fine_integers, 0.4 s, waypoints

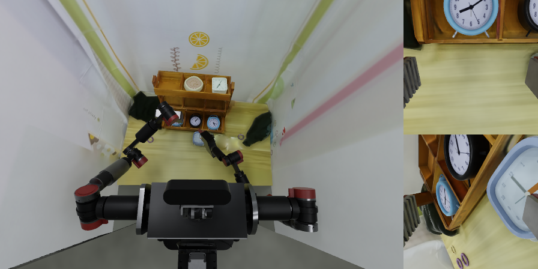R 411 -14 110, 68 43 -59, -50 -31 -81, 69. L 474 160 184, 16 -2 -99, -9 -100 0, 70. Camera 28 -3 1267, 32 -1 -95, 0 -100 1
41104,-1402,10958,-19729,10995,-5508,6938,47366,15969,18419,31205,-1416,2484,7000

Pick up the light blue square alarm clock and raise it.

41387,-1246,10545,-19683,11007,-5531,7000,47348,15971,18401,31206,-1417,2473,7000
